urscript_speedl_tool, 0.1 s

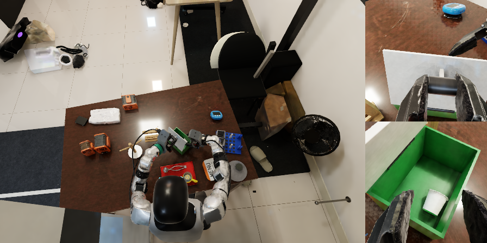R 14 1046 421, -84 48 26, 28 -4 96, 47. L -62 982 402, 62 41 67, 73 0 -68, 28. Camera 1135, -1 89 46, 100 1 0

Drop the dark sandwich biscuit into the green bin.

speedl(in_tool([0.038, 0.001, -0.052, 0.00, 0.00, 0.00]), a=5) # right
rq_move(100) # right
speedl(in_tool([0.000, 0.000, 0.000, 0.00, 0.00, 0.00]), a=5) # left
rq_move(185) # left
